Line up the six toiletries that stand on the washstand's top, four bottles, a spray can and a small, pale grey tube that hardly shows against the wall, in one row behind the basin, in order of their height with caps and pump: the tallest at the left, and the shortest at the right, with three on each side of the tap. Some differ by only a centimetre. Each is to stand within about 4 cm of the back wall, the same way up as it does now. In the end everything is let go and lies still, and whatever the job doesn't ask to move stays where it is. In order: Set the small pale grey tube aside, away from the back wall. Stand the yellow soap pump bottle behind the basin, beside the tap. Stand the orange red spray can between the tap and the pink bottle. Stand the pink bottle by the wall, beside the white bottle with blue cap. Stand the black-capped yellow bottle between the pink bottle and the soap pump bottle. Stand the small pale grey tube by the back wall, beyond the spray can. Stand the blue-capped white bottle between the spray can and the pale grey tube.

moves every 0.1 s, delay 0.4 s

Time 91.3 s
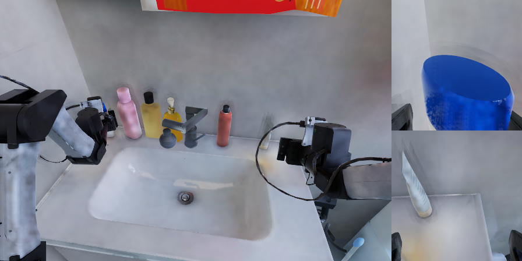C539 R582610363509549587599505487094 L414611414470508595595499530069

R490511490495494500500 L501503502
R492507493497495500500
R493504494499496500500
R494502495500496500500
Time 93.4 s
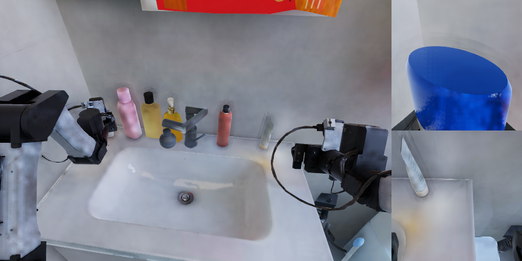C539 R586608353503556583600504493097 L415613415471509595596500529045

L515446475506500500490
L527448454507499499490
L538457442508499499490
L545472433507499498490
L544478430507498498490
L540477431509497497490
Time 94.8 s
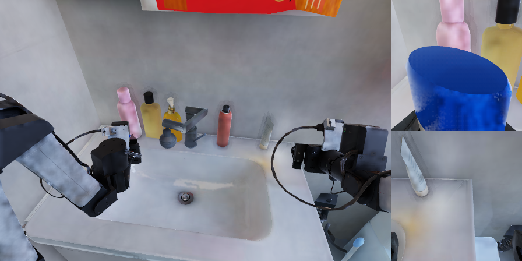C539 R586608353503556583600504493097 L454606366482512598598504518045

L543494456503495495490
L550493469503497496490
L556498478502499499490
L560501494501501501490
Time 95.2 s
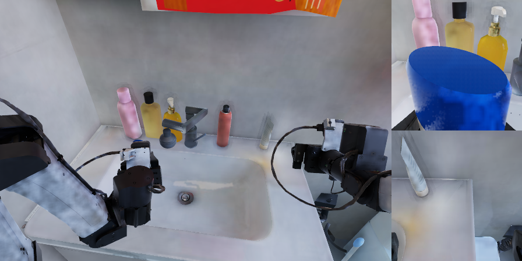C539 R586608353503556583600504493097 L471606349487511599599502513045

L563500506501503502490
L564494521501504501490
L566491530501507501490
L564487540502508500490
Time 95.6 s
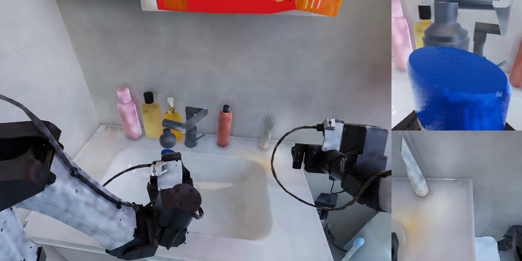C539 R586608353503556583600504493097 L492604340492510599600496508045

L561486546502508500490
L559486550502509500490
L558485551502509501490
L554487552501509502490
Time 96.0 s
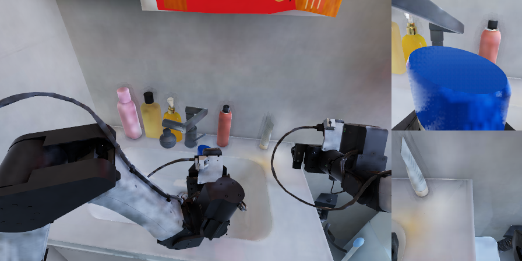C539 R586608353503556583600504493097 L515604346497509600600496503045

L551490552501509503490
L546494552500509504490
L543496552500508504490
L536501552500507504490
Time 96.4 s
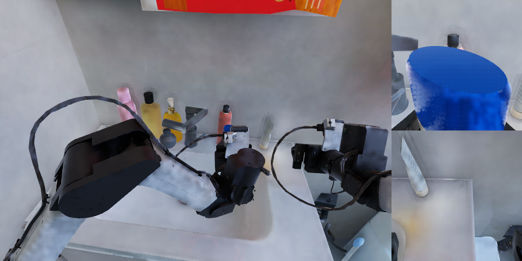C539 R586608353503556583600504493097 L533600364504507600600493497045

L530504551500506504490
L520514541500505505490
L513522532499504504490
L508526516499503504490
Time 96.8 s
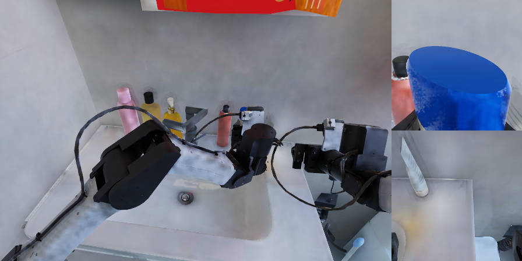C539 R586608353503556583600504493097 L547598382509505599599492492045

L508523505499503503490
L507516498499503503490
L506508498500502502490
L505501497500502501490
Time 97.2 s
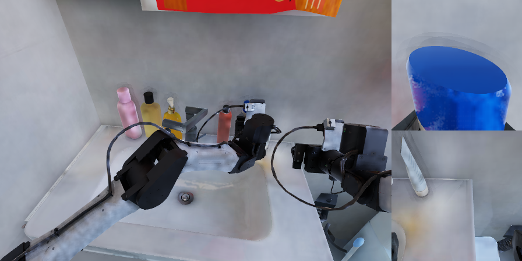C539 R586608353503556583600504493097 L552604397511506599599494489045

L504502497
L504502497
L504502496
L505502496
